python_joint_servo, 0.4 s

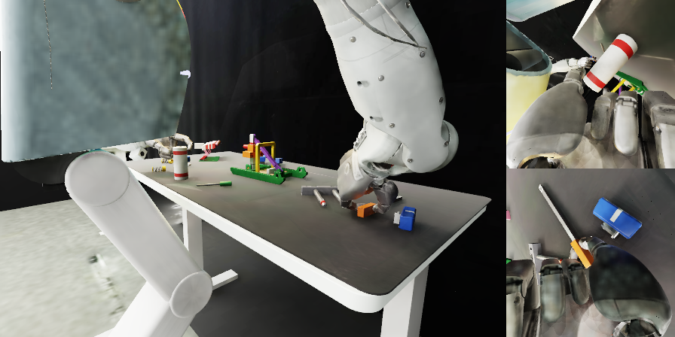R joints 72 -74 -27 72 138 -46 -33, 392 -437 10, 74 1 -68, 1 -100 0, 12, tips -33 -86 198, -30 -102 197, -18 -75 101, 2 -78 93, 20 -85 82. L joints 58 -76 -32 114 -78 -48 22, 223 132 88, -1 -87 -50, 100 -1 0, 59, tips -53 67 199, -53 137 199, -21 77 100, 0 79 94, 18 86 83. Camera -139 -683 200, 63 75 -19, 77 -64 0
right.servo_j([1.250, -1.296, -0.466, 1.249, 2.417, -0.811, -0.576])
right.gripper.move(0.012)
right.move_thumb(-0.033, -0.086, 0.198)
right.move_index(-0.030, -0.102, 0.197)
right.move_middle(-0.018, -0.075, 0.101)
right.move_ring(0.002, -0.078, 0.093)
right.move_little(0.020, -0.085, 0.082)
left.servo_j([1.011, -1.328, -0.564, 1.987, -1.367, -0.836, 0.383])
left.gripper.move(0.059)
left.move_thumb(-0.053, 0.067, 0.199)
left.move_index(-0.053, 0.137, 0.199)
left.move_middle(-0.021, 0.077, 0.100)
left.move_ring(0.000, 0.079, 0.094)
left.move_little(0.018, 0.086, 0.083)

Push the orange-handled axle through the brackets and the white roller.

right.gripper.move(0.000)
right.move_ring(0.002, -0.078, 0.094)
left.servo_j([0.942, -1.305, -0.501, 1.969, -1.377, -0.841, 0.371])
left.gripper.move(0.061)
left.move_thumb(-0.053, 0.068, 0.199)
left.move_index(-0.053, 0.136, 0.199)
